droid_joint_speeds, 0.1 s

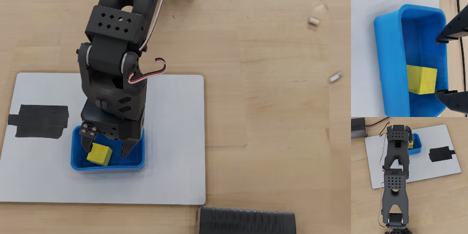R joints 15 39 -33 62 -81, 305 -89 52, 37 -12 -92, 15 99 -6, 38. Camera 390 -1 446, -31 0 -95, 1 100 0

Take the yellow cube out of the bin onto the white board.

[-0.01, 0.44, -0.59, 0.25, -0.03, 0.67]
